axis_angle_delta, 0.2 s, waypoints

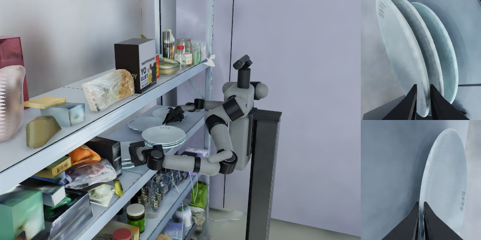R 474 -146 26, 54 65 -54, 53 24 82, 5. L 379 401 69, 66 -52 -54, -40 36 -84, 15. Camera -362 1679 779, 35 -87 -34, -93 -37 0

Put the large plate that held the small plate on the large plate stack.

right position: 0.0 0.0 0.0; rotation: -0.38 -0.57 0.72 0.1; gripper: 0.0
left position: 0.0 0.3 -0.4; rotation: 0.65 0.39 0.65 0.9; gripper: 2.1
